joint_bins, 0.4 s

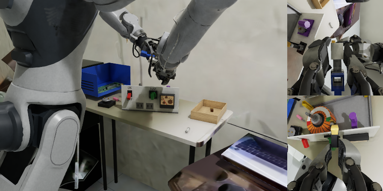R joints 39 -10 -73 -129 6 9 -1, 343 -192 171, 55 55 -63, 43 -83 -35, 11. L joints -20 -84 45 -78 -83 -16 -25, 409 -140 230, -7 -81 -58, -24 -55 80, 19. Camera -517 -756 445, 75 58 -32, 61 -79 0

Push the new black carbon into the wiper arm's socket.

133 116 132 142 114 89 129 0 128 128 128 128 128 128 128 0
